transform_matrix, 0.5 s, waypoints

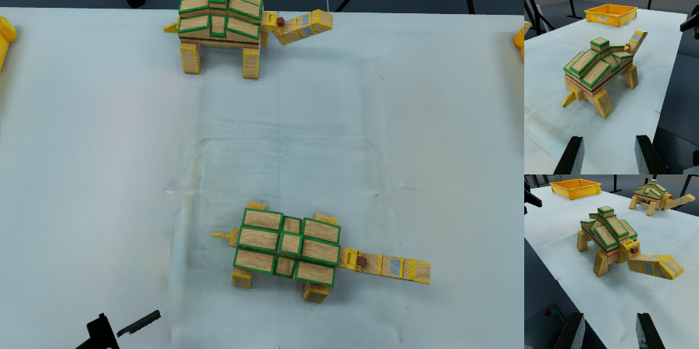R 20 -248 139, 63 65 -42, 72 -70 0, 47. L 67 132 140, 46 -78 -42, -86 -51 0, 47. Camera 154 0 623, 29 0 -96, 2 -100 1
right matrix: 0.294 0.715 0.634 0.020 0.303 -0.699 0.648 -0.248 0.907 0.002 -0.422 0.139; gripper: 0.047
left matrix: 0.213 -0.863 0.459 0.067 -0.364 -0.506 -0.782 0.132 0.907 -0.001 -0.422 0.140; gripper: 0.047

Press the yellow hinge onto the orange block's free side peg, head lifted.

done
